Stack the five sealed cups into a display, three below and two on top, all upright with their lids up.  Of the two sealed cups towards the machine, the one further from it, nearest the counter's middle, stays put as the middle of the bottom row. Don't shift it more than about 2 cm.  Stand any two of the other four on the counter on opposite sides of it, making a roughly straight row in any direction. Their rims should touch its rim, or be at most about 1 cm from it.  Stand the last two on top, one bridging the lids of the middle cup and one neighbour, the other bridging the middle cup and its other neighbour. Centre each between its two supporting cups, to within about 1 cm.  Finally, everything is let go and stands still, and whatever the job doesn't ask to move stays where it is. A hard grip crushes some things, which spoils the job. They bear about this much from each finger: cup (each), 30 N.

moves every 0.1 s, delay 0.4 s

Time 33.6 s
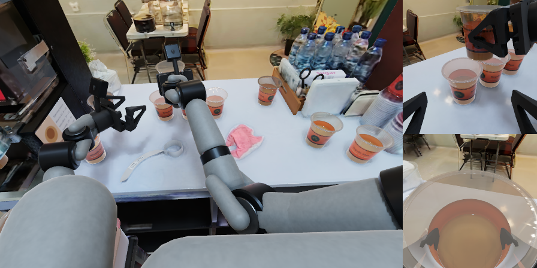C546 R467590406469534589594502533065e516587288 L442593377555515582583500444088e435603251

R504512501
R504515501e508503502
R505516500e508503502
R506512501
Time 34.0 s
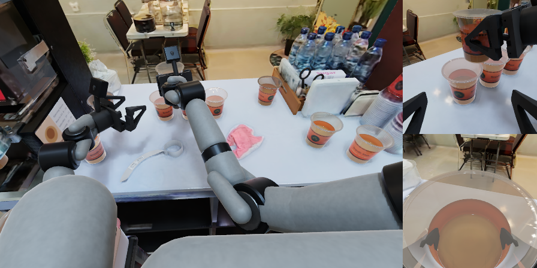C546 R467592408469534589594501533065e517586289 L442593377555515582583500444088e435603251

R505507501
R504504501
R504503501
R504504501
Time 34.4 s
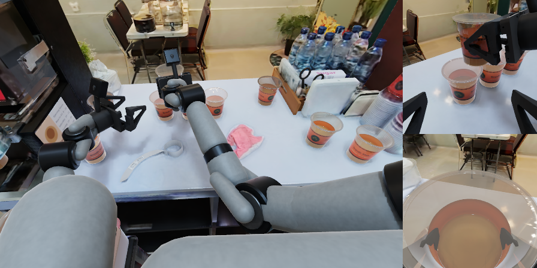C546 R467595408469534588594502533065e518586290 L442593377555515582583500444088e435603251

R505505501
R503504501
R502503501
R501502501
R501500500
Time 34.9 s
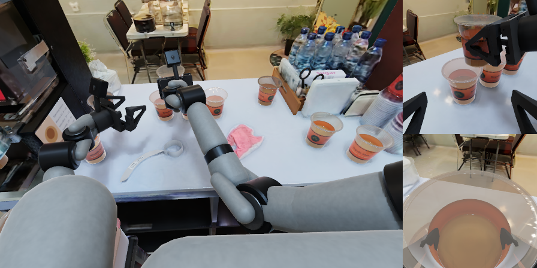C546 R467595408469534589595501532065e519586290 L442593377555515582583500444088e435603251

hold
R501501500500500500521
R500502500500500500521
R500501500500500500514
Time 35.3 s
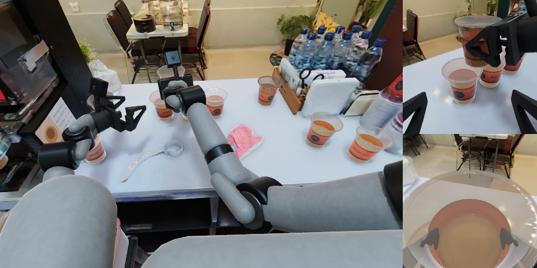C546 R468596408470535589595501532065e519586290 L442593377555515582583500444088e435603251

hold
hold
hold
hold
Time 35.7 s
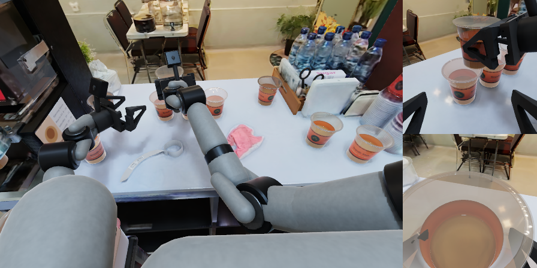C546 R468596408470534589595501532084e519586290 L442593377555515582583500444088e435603251

R503498490
R506497480
R510496471
R513503467
R523506475498501500500
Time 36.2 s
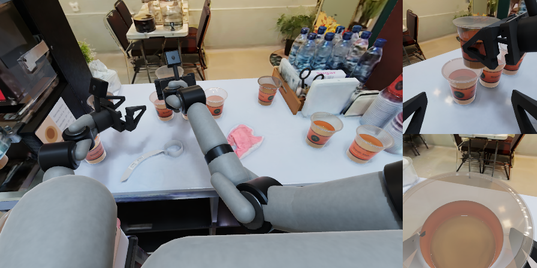C546 R468595408470534589595500532085e519587289 L442593377555515582583500444088e435603251

R528508484498501500500
R533509495499502500500e507513487
R533510501e505509490
R534511504498502500500
